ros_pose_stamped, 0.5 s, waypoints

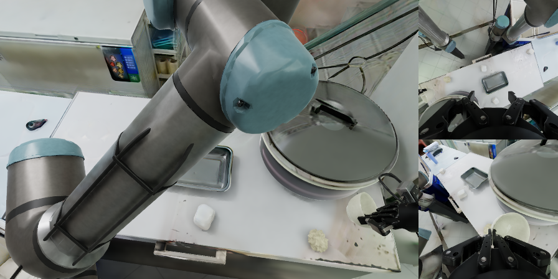R 434 -396 230, 8 49 -87, 82 -53 -22, 4. L 430 30 572, 4 17 -99, 21 96 17, 87. Camera 78 -34 989, 54 16 -83, 29 -96 0
right_pose: {position: {x: 0.4342, y: -0.3964, z: 0.2299}, orientation: {x: -0.862, y: -0.438, z: -0.150, w: 0.206}}
right_gripper: {position: 0.0043}
left_pose: {position: {x: 0.4299, y: 0.0303, z: 0.5720}, orientation: {x: 0.107, y: 0.991, z: 0.085, w: 0.011}}
left_gripper: {position: 0.0871}

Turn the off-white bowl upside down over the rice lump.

right_pose: {position: {x: 0.4379, y: -0.3190, z: 0.3440}, orientation: {x: -0.806, y: -0.348, z: -0.210, w: 0.430}}
right_gripper: {position: 0.0000}
left_pose: {position: {x: 0.4300, y: 0.0305, z: 0.5721}, orientation: {x: 0.107, y: 0.991, z: 0.085, w: 0.011}}
left_gripper: {position: 0.0876}
